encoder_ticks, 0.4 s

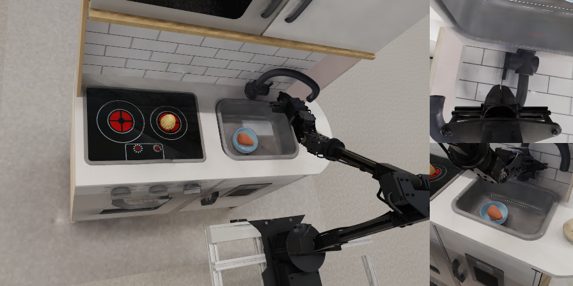R joints -6 5 46 -2 -28 -8, 374 -20 84, 92 -5 -40, -2 99 -16, 3. Camera 2 501 700, 33 -42 -84, -16 -91 39
1984,2108,2573,2020,1724,1958,3

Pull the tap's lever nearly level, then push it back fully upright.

1996,2200,2540,2029,1568,2014,2
